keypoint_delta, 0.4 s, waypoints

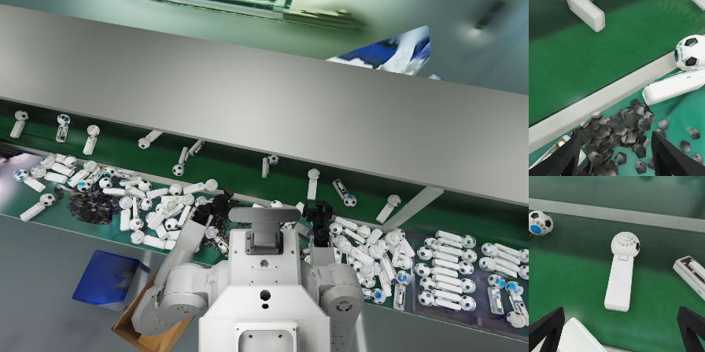R 276 1306 550, 3 35 94, 100 -3 -3, 89. L -125 1313 555, 56 64 54, 71 -3 -71, 55. Camera 1437, 2 88 47, 100 -2 0

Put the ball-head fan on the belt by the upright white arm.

R500500500504500500496500500 L555484546484534402536530445
